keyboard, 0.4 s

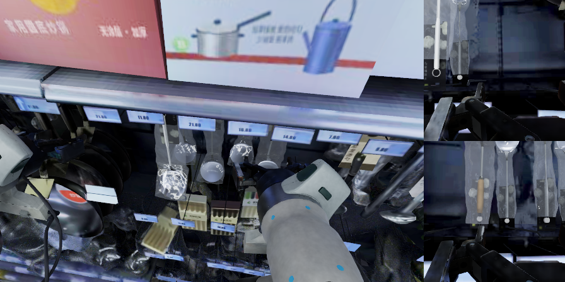R 120 397 360, 4 40 91, -100 2 4, 88. L -334 384 426, 17 40 90, -98 0 18, 87. Camera 1605, 0 69 73, 100 0 0

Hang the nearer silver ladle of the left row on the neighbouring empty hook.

R> a13 r1 w2 i1
